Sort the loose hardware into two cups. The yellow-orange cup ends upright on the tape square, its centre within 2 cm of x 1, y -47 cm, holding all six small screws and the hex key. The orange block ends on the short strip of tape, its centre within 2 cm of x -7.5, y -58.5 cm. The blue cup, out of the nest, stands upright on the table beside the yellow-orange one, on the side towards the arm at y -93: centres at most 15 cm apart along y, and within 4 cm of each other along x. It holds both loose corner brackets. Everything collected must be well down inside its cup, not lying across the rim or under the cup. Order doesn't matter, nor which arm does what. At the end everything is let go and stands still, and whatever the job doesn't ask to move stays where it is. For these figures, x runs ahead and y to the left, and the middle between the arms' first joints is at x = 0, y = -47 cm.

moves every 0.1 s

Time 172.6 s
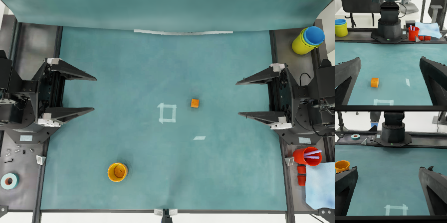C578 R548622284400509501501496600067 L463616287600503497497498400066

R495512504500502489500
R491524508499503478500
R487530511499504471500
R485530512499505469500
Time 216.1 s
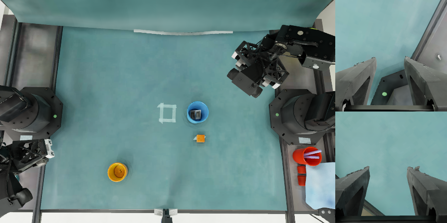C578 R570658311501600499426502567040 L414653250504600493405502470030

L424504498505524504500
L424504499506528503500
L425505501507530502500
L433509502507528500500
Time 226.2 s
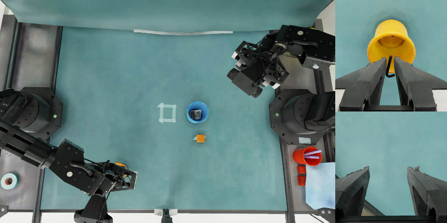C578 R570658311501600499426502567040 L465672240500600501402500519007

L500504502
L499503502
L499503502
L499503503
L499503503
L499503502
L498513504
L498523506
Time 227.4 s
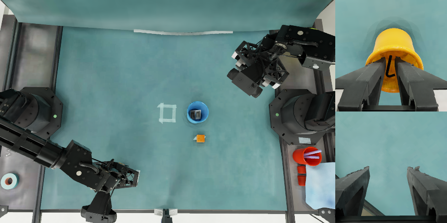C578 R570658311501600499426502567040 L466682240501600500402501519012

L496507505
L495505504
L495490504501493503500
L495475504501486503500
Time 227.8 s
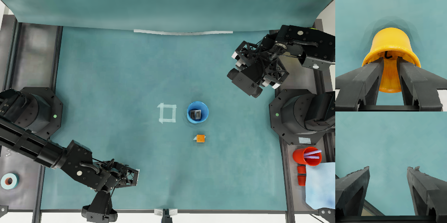C578 R570658311501600499426502567040 L465681241498600502401498515014

L479466506501478502507
L462461507501475500507
L440477509501475501500
L425494510502478502500
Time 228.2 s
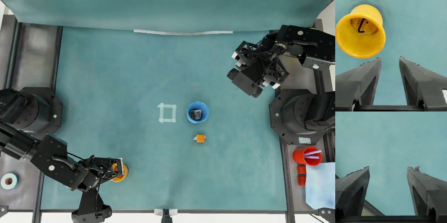C578 R570658311501600499426502567040 L452670244497600502402498482019

L420504511503481502500
L419507512503483502500
L420508513503487501500
L420509514503490501500
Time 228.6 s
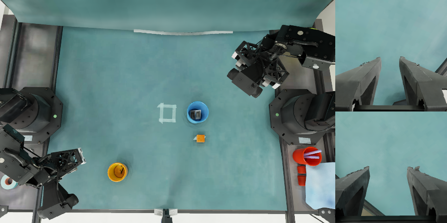C578 R570658311501600499426502567040 L425671248496600504408498460019

L420510515504497501500
L420510516505502501500
L421510517505511500500
L422511518505517499500
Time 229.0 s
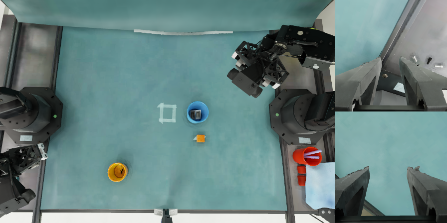C578 R570658311501600499426502567040 L398673252497600507407500462019

L434520517505518498500
L445530517505517498500
L468536513504509498500
L484539511504502499500
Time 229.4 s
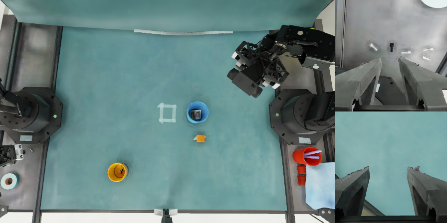C578 R570658311501600499426502567040 L380681255500600508403502478019

L496528509504499499500
L500515509503500499500
L501508509503501499500
L501506509504500499500
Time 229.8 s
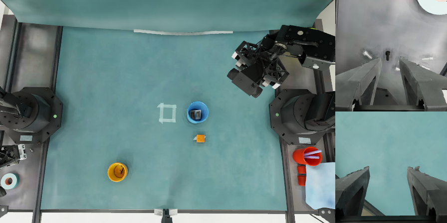C578 R570658311501600499426502567040 L379685255500600508403502476019

L501505508504500499500
L502505509504501499500
L502505508503501499500
L502505509503500499500
L501505508503501499500
L502513512503501499500
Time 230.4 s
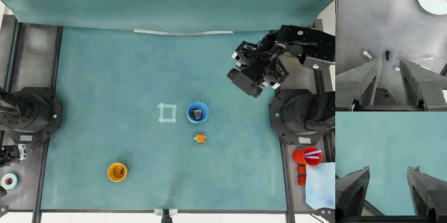C578 R570658311501600499426502567040 L379686255500600508403502476019

L504522514503501499500
L504524514504501499500
L503521513504501499500
L503517512504501499500
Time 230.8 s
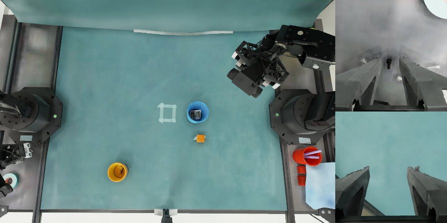C578 R570658311501600499426502567040 L379692256500600508403502476019

L503513512503501499500
L502510511503501499500
L502508511504500499500
L502507511504501499480
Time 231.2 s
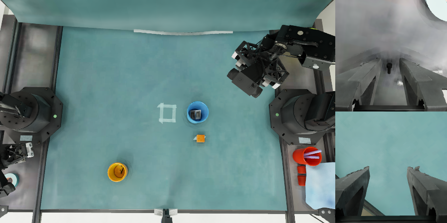C578 R570658311501600499426502567040 L379694256500600508403502476014

L502506511504501499480
L502505511504500499491
L502504510504501499500
L503505511504501499500
L503505511504500499500
L502492508504505499496
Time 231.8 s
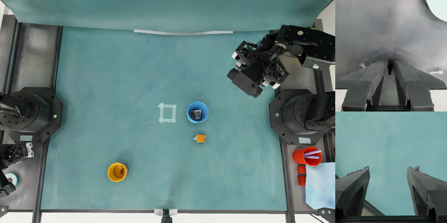C578 R570658311501600499426502567040 L379694257500600509403502477004

L502479505503509500496
L506458502501513501496
L510445501501514501496
L531449498500499501496
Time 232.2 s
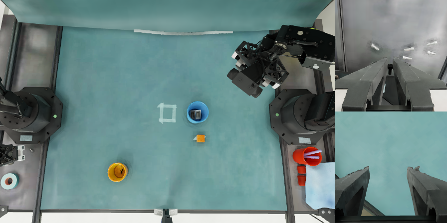C578 R570658311501600499426502567040 L381681256499600508400500490004

L550461497500485501496
L566479494500476501496
L571491493500475501496
L572498492500481500496
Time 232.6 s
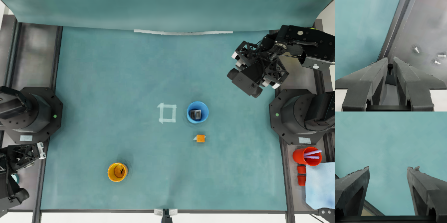C578 R570658311501600499426502567040 L404670252496600505406498467004

L573500491500486500496
L572501491499494500496
L573501491
L573502491500503500496
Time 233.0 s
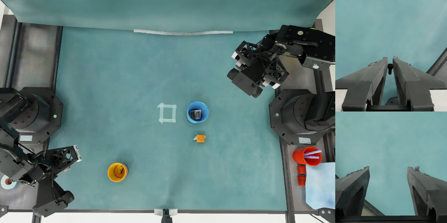C578 R570658311501600499426502567040 L426670248496600503408497460004

L573502491500507500496
L573502490499510499496
L572501491499511499496
L561506493500511499496
